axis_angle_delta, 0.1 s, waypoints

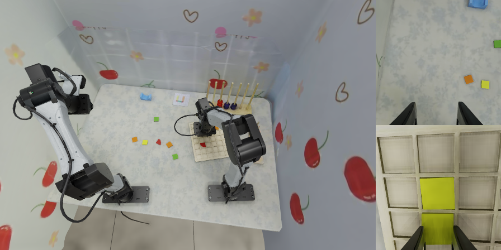R 292 -114 22, 14 15 -98, 11 -99 -13, 24. L 260 331 325, 51 1 -86, 1 -100 -1, 34. Camera -168 -46 914, 50 0 -87, -1 -100 -1

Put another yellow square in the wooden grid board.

right position: 0.0 0.0 0.0; rotation: -0.28 -0.24 0.93 0.5; gripper: 3.7
left position: 0.0 0.0 0.0; rotation: 0.85 -0.20 0.49 0.4; gripper: 3.3
